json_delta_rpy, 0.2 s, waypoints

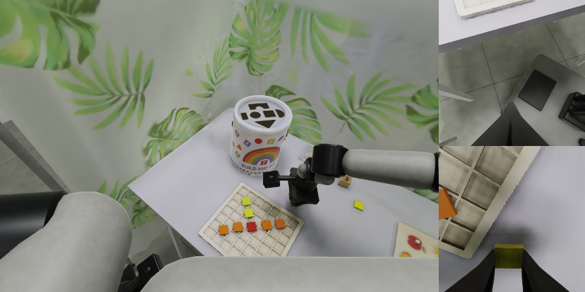R 401 -169 40, 2 0 -100, 99 -15 2, 25. L 185 189 26, 38 -60 -71, -84 -54 0, 0. Base. Camera 66 58 619, 69 0 -72, 0 -100 0

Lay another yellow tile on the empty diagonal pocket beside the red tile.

{"right": {"position": {"x": -37.5, "y": 34.1, "z": 16.9}, "rotation": {"roll": -0.3, "pitch": 1.2, "yaw": 4.5}, "grip": 0.23}, "left": {"position": {"x": -0.2, "y": -0.1, "z": -0.2}, "rotation": {"roll": 0.0, "pitch": 0.1, "yaw": 0.1}}}
